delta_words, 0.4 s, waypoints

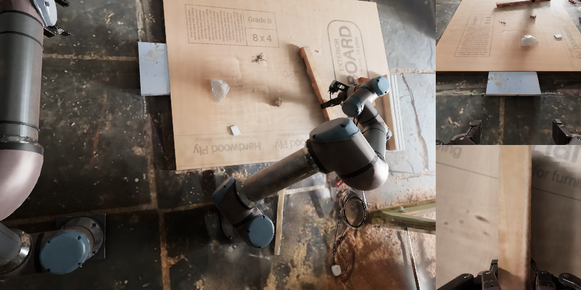R 877 1072 396, -3 100 5, -94 -1 -35, 40. L -222 810 480, 61 79 6, 10 0 -100, 88. Camera 1122, 28 95 15, 96 -28 0

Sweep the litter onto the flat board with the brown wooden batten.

R right 1 up 32 away 1 tipaway 0 close 40 L tipaway 0
